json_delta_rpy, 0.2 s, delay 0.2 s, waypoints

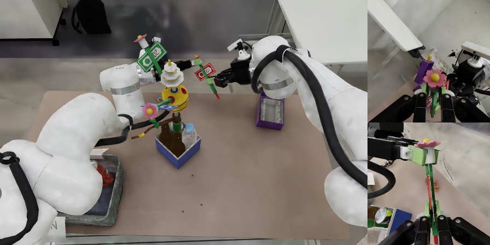R 669 -126 187, 28 78 -56, 80 -51 -32, 9. L 716 -72 234, 25 -97 2, -69 -16 71, 19. Camera 28 -5 952, 51 -2 -86, -2 -100 0

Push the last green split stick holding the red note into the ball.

{"right": {"rotation": {"roll": -0.7, "pitch": 0.0, "yaw": -0.3}, "grip": 0.00}, "left": {"position": {"x": -6.1, "y": -5.9, "z": -6.0}, "rotation": {"roll": 0.1, "pitch": -0.3, "yaw": 0.1}, "grip": 0.00}}
